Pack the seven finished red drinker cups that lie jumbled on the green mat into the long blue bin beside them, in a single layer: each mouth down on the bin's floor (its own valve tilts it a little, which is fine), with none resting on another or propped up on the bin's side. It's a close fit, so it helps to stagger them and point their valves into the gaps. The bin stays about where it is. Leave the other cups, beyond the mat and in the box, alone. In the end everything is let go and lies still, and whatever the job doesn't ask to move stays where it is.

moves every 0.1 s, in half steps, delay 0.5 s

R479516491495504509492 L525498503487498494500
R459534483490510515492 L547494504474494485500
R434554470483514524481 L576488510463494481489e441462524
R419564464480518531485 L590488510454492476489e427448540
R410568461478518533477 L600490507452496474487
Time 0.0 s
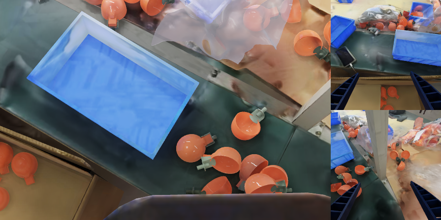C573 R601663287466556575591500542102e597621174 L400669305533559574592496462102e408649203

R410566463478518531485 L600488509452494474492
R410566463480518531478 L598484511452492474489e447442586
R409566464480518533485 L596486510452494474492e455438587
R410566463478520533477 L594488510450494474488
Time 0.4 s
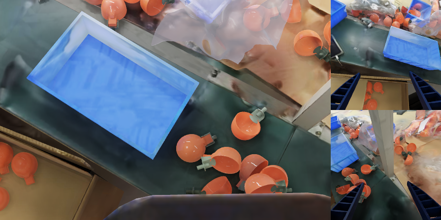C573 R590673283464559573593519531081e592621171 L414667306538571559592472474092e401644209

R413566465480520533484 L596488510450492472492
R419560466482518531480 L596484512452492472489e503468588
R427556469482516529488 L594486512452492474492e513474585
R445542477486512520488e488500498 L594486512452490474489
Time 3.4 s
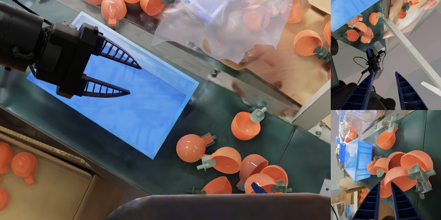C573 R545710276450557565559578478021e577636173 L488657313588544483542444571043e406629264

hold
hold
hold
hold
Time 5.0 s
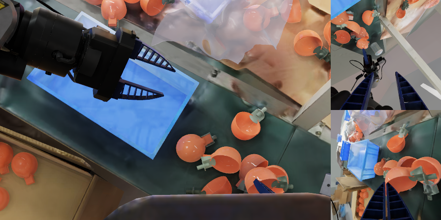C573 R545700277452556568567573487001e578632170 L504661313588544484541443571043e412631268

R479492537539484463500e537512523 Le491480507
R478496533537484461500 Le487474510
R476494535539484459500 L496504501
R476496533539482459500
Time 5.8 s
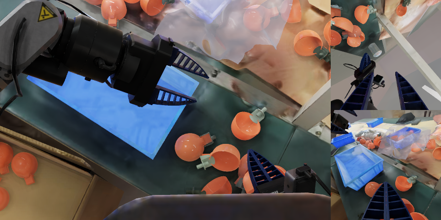C573 R540690291463536586593514534000e584632174 L516664312588544483542443571043e415628272

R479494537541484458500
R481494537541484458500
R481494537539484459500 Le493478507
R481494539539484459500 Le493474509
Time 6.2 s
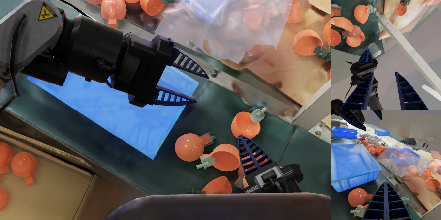C573 R536689298461522589586474544000e596636187 L516664312588543483542443571043e415626273

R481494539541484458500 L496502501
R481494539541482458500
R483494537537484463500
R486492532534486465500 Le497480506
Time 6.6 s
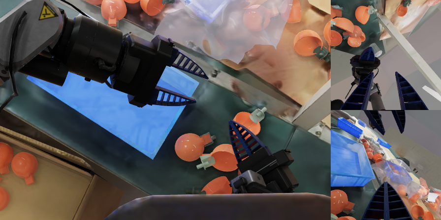C573 R531687306453507588563433539000e597642200 L516664312589543483542443571043e414624274

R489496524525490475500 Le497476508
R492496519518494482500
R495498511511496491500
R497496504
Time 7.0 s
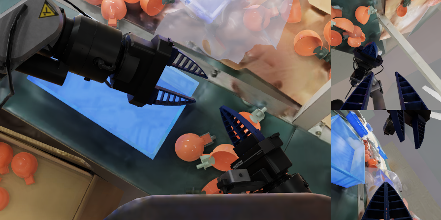C573 R527686313444498583536409522000e598646211 L516664312588544483542443571043e413621275

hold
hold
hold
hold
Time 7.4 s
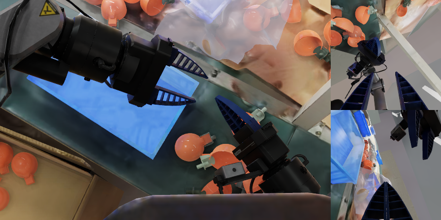C573 R526686317439496579521403511000e598646217 L516664312588544483542444571043e413618276

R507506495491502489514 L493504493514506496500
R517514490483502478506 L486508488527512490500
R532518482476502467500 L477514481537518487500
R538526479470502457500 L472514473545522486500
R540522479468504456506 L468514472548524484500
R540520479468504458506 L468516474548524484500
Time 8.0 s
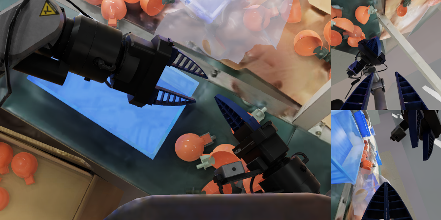C573 R526686317438497579519403512002e598646217 L515664312588544483543442569043e412619276

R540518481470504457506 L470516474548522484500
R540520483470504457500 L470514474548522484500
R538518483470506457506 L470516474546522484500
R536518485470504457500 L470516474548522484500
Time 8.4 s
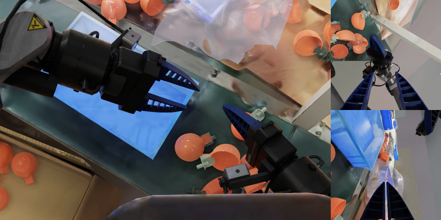C573 R532694313444534576489407534005e601642207 L510667306590540482544418536043e408623270

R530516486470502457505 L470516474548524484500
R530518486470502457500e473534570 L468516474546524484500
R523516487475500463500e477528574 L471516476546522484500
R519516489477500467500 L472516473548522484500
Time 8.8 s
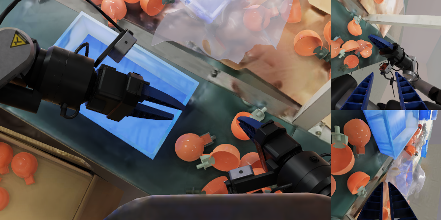C573 R540700308460564566464423553011e596644201 L505670302591536480537407501043e405628265

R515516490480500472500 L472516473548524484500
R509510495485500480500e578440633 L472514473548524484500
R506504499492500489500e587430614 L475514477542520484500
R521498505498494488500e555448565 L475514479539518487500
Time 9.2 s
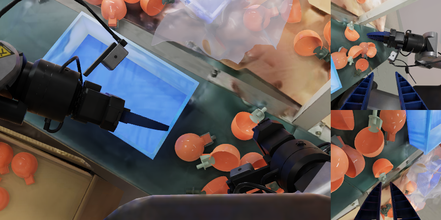C573 R549706303486586549446452569017e592650212 L499673296591533476522411461043e403631259

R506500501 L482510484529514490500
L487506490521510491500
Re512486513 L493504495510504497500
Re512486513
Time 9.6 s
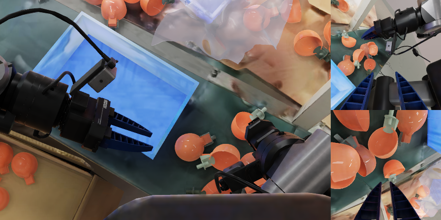C573 R551708301502593537440471575017e596648229 L492676290590532471500433426043e401634254

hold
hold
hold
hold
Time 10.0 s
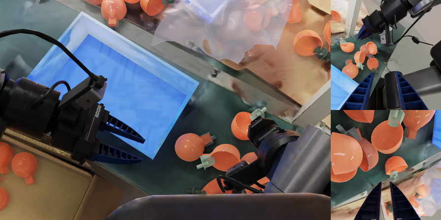C573 R552709301503593537439472574017e601642236 L489678287590531469491446416043e401636252

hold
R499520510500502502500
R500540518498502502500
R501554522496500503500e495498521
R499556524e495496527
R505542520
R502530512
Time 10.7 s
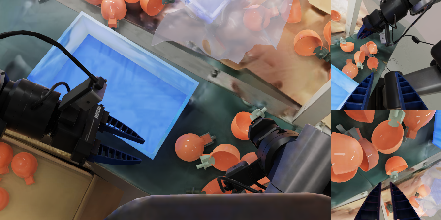C573 R552710302502593537439472574017e602641238 L489678287590532470491446417043e401636252

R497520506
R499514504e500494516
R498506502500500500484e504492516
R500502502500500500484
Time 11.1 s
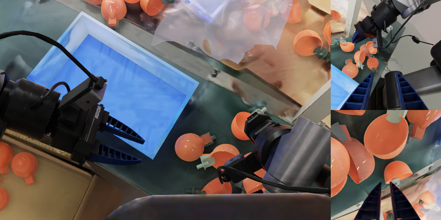C573 R552720307502593536440472575017e601641241 L489678287590532470491446417043e401636252

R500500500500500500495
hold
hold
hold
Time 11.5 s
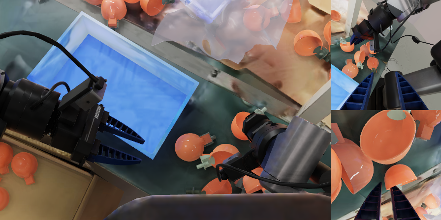C573 R552723308501593536440472575006e600641242 L489678287590532470491446417043e401636252

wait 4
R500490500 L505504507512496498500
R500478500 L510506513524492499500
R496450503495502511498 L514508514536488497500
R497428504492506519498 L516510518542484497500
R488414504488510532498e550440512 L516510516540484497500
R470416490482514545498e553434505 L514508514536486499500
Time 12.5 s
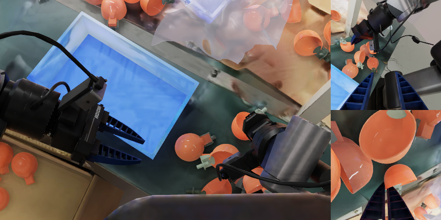C573 R552723307502593536440472575003e601640243 L490678288590532471491447416043e400636251

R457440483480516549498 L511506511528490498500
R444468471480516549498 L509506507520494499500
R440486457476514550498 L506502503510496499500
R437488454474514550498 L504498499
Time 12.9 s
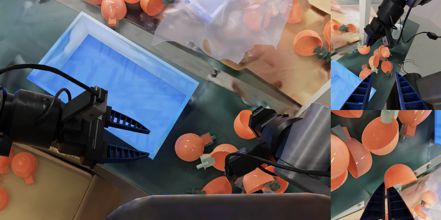C573 R550711305489596527447471580003e606634243 L493680292593536492501475403043e397637244

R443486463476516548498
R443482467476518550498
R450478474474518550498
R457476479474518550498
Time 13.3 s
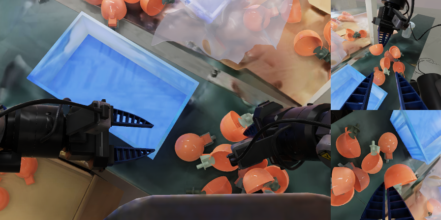C573 R539703299460590516464469588003e612628241 L494681294593537502506489401043e397639238

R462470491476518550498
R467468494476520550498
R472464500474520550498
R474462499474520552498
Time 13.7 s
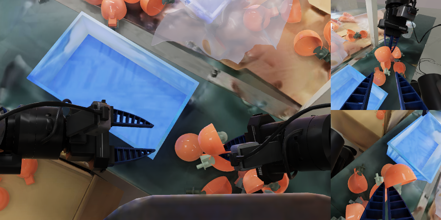C573 R525698290428569505486478597003e612632233 L494681294593536503507490401043e397639238

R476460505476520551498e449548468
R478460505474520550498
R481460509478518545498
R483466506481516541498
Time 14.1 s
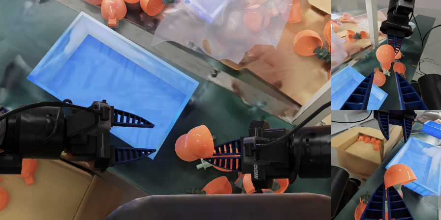C573 R518690287408540505503494600003e606639226 L495681294593536503507490401043e397639238

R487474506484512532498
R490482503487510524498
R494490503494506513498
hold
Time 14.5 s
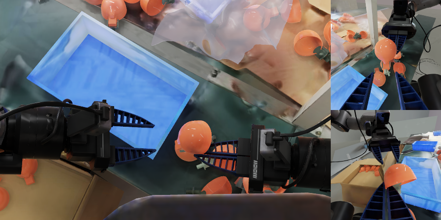C573 R513681288401507513514514598003e598647221 L495681294593536503507490401043e397639238

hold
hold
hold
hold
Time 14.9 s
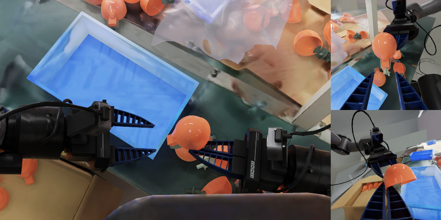C573 R511677288402491520517525595003e592650218 L495681294593536503507490401043e397639238

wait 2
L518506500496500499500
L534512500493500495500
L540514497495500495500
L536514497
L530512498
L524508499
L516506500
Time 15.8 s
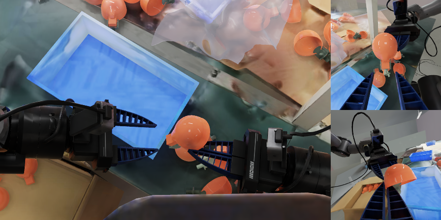C573 R511677289402491520517526595003e592651218 L498682294594534502507487401043e398641239

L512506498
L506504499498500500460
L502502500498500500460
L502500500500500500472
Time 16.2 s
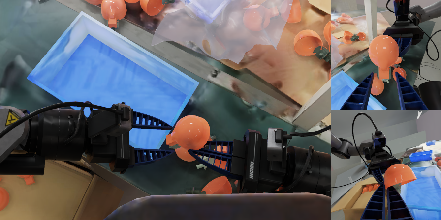C573 R511677289402491520517526595003e592651218 L504684294594533502507487401043e402644240

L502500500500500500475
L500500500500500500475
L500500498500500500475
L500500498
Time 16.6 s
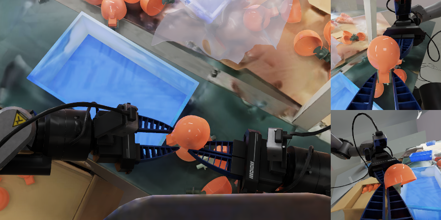C573 R511677289403491520517526595003e592651218 L505685294594533502507486401027e403644241

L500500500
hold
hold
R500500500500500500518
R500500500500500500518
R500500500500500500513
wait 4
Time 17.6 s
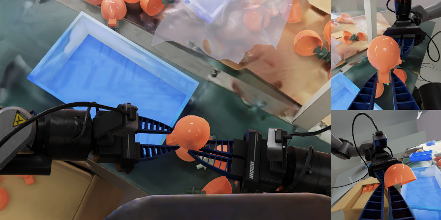C573 R511677289403491520517526595019e592651218 L505685294594533502507486401025e403644241

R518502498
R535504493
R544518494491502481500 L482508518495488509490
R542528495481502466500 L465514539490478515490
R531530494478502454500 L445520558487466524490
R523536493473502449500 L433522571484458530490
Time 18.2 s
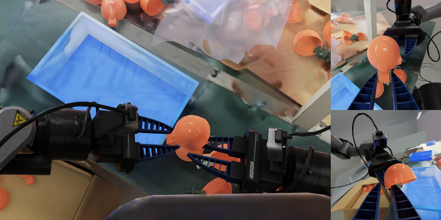C573 R511677288403490520517526595020e593650218 L505685294594533502507486401025e403644241

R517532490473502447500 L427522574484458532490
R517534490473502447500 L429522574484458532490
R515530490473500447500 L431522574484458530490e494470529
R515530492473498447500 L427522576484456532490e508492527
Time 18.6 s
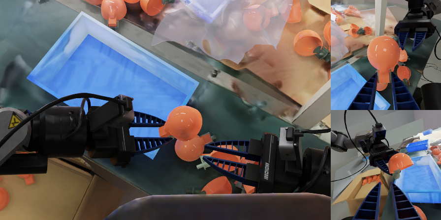C573 R520683288404514522526533591020e602642217 L499688302589543514525480405025e399639242

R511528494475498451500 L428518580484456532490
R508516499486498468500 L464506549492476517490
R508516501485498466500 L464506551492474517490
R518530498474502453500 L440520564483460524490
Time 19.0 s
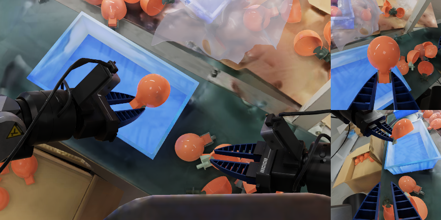C573 R523690287415549519541540582020e614630222 L485693315572563530554477419025e394630247

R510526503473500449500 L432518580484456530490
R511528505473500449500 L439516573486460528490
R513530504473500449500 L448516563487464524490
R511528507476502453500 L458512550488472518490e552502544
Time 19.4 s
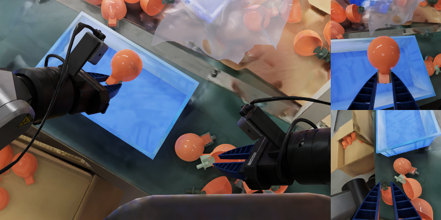C573 R527697285434575509554539575020e617621238 L473697328549578539577482439025e397629253

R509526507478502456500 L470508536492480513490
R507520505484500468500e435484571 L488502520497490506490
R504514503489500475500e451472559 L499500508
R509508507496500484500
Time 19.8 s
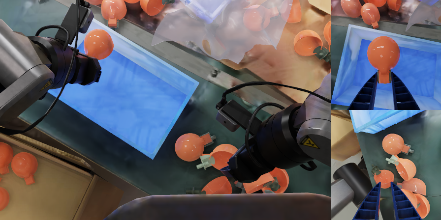C573 R531704284467594491569531565020e607625255 L459701342520590539594493467025e405629263

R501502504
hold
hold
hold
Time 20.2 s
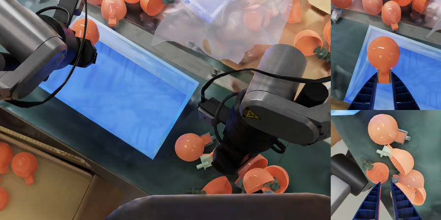C573 R534709284495597475577520560020e592626270 L454703348508593536598500479025e412629269

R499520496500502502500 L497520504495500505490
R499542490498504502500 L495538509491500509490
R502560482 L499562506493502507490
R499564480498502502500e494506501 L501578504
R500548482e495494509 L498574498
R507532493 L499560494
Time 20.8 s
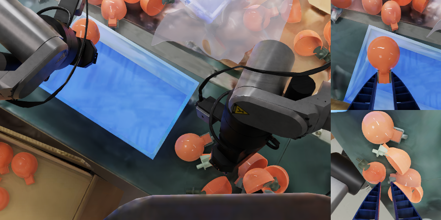C573 R534710284496597475578518560020e589625273 L454704348507593536598500479025e413630270

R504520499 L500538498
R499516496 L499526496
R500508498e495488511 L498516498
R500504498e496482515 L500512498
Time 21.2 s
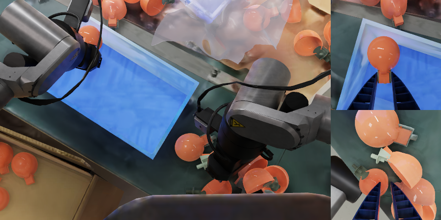C573 R533721281494596474578521558020e588628272 L453716350504595532597503478025e421633272

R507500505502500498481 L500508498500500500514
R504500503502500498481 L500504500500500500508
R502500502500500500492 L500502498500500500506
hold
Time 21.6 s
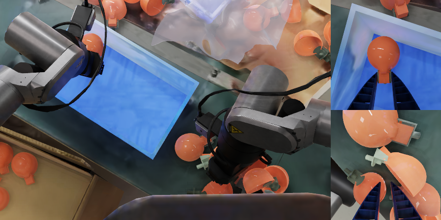C573 R533725280494596474579521558020e588628272 L453723350504595532597503478025e424635272

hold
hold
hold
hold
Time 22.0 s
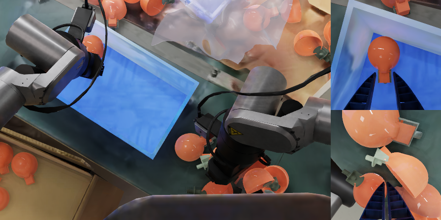C573 R533725280495596474579520558004e587626274 L453724350504595532598503478034e425636272

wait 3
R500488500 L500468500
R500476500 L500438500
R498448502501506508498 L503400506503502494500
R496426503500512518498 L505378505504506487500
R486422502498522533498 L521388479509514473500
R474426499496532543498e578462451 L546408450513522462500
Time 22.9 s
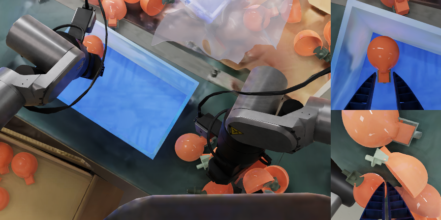C573 R534724280494596474579520558004e589624274 L453723349504595531597504478033e422634272

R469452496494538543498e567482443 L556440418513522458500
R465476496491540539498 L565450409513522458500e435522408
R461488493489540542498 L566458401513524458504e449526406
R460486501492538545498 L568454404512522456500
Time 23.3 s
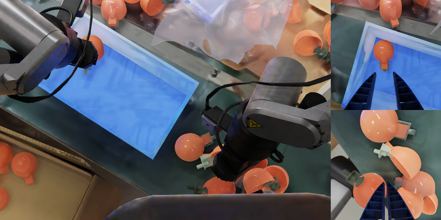C573 R531711280479594474580532551004e597620270 L456701348516593534596494473033e411630267

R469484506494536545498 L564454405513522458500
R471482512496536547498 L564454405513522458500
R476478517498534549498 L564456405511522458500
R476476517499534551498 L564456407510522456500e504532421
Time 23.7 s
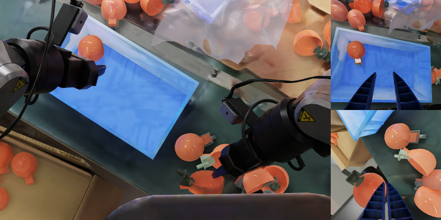C573 R524704280448583479577556529004e608618260 L468691332545581537586472457034e398630254

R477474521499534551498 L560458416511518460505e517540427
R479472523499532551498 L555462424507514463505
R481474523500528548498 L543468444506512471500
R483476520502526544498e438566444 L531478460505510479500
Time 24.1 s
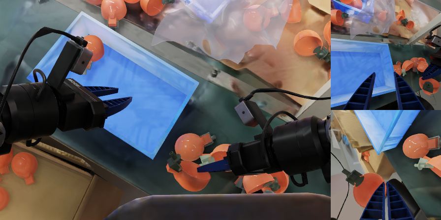C573 R516699282419558494558581511004e612625246 L482680312573559533565454440036e392634237

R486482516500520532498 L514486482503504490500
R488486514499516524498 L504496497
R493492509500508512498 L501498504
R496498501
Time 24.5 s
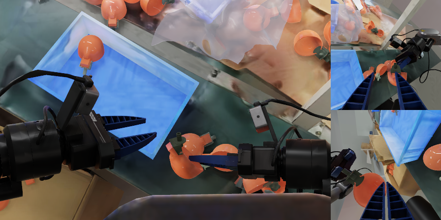C573 R511692287404525514526597502004e607638231 L494672295590535525541444428041e394640224

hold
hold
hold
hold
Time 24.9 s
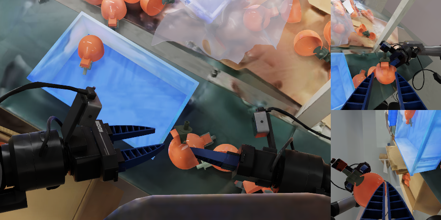C573 R509689290404504527505600501004e598647224 L497670291593529523536443426041e397643221

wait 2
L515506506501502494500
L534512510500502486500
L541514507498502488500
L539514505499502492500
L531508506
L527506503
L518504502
